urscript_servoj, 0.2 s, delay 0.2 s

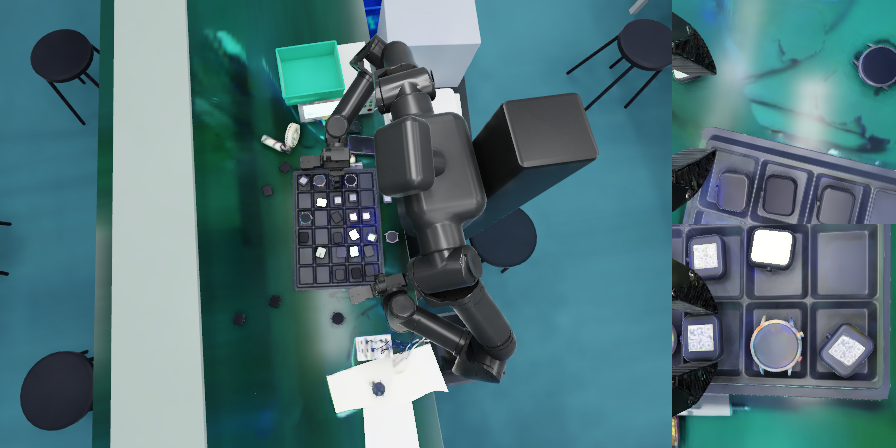R joints 10 -55 35 -116 -106 37 -64, 171 -240 36, 0 0 -100, -11 -99 0, 44. L joints 40 45 -13 -132 95 44 69, 79 220 73, 0 1 -100, 10 -99 -1, 66. Camera 266 296 1483, -4 -24 -97, -99 16 1
servoj([0.1702, -0.9560, 0.6056, -2.0218, -1.8548, 0.6423, -1.1118]) # right
rq_move(149) # right
servoj([0.6907, 0.7833, -0.2257, -2.2966, 1.6506, 0.7762, 1.2060]) # left
rq_move(95) # left

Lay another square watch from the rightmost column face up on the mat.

servoj([0.1892, -0.9905, 0.5788, -2.0821, -1.9027, 0.6289, -1.1506]) # right
rq_move(166) # right
servoj([0.6927, 0.7852, -0.2239, -2.2979, 1.6506, 0.7753, 1.2066]) # left
